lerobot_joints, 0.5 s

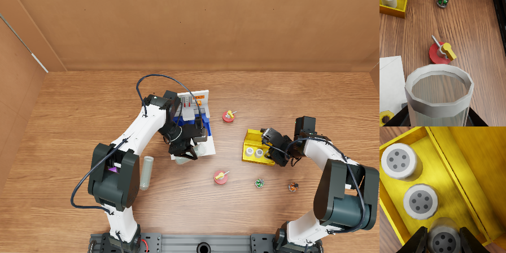R joints -11 99 52 -31 -22 -61, 326 -255 42, 26 32 -91, 78 -62 0, 30. L joints -18 109 85 -73 42 75, 282 40 153, -30 -61 -73, -95 11 29, 39. Camera -18 47 923, 46 1 -89, 1 -100 -1
{"right_j1.pos": -11.1, "right_j2.pos": 98.8, "right_j3.pos": 52.1, "right_j4.pos": -31.4, "right_j5.pos": -22.0, "right_j6.pos": -61.4, "right_grip.pos": 31, "left_j1.pos": -18.2, "left_j2.pos": 109.4, "left_j3.pos": 85.5, "left_j4.pos": -73.0, "left_j5.pos": 42.1, "left_j6.pos": 75.5, "left_grip.pos": 41}

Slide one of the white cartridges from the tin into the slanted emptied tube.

{"right_j1.pos": -10.0, "right_j2.pos": 90.4, "right_j3.pos": 58.8, "right_j4.pos": -44.8, "right_j5.pos": -27.3, "right_j6.pos": -59.0, "right_grip.pos": 27, "left_j1.pos": -18.2, "left_j2.pos": 109.4, "left_j3.pos": 85.5, "left_j4.pos": -73.0, "left_j5.pos": 42.1, "left_j6.pos": 75.5, "left_grip.pos": 30}
